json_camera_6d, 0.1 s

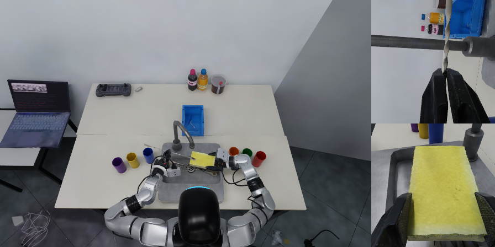R 103 178 1036, -90 6 43, 20 -82 54, 58. L -76 130 1004, 35 -69 63, 8 69 72, 5. Camera 1086, -1 -54 -84
{"right": {"position": [0.103, 0.178, 1.036], "rotation": [-0.383, -0.567, -0.729, 0.196, -0.821, 0.536], "gripper": 0.058}, "left": {"position": [-0.076, 0.130, 1.004], "rotation": [0.933, 0.201, -0.299, 0.081, 0.692, 0.718], "gripper": 0.005}}

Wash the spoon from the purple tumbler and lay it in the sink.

{"right": {"position": [0.063, 0.170, 1.034], "rotation": [-0.385, -0.564, -0.730, 0.187, -0.823, 0.537], "gripper": 0.035}, "left": {"position": [-0.086, 0.124, 1.024], "rotation": [0.959, 0.261, -0.114, -0.114, 0.719, 0.686], "gripper": 0.000}}
